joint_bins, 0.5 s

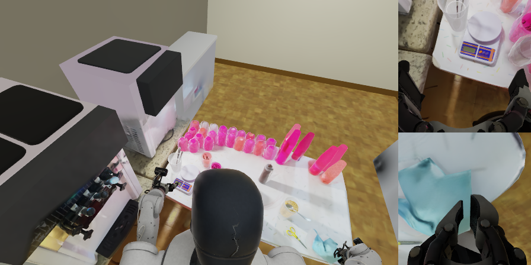R joints -105 -35 121 -46 -18 5 56, 136 -762 29, 17 -15 -97, -89 -45 -8, 9. L joints 89 -84 -94 -127 77 -7 -65, 455 247 271, 80 -12 -59, -16 -99 -1, 121. Camera -77 49 1285, 68 1 -73, 3 -100 1

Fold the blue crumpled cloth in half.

129 128 128 128 128 128 128 0 128 128 128 128 128 128 128 255
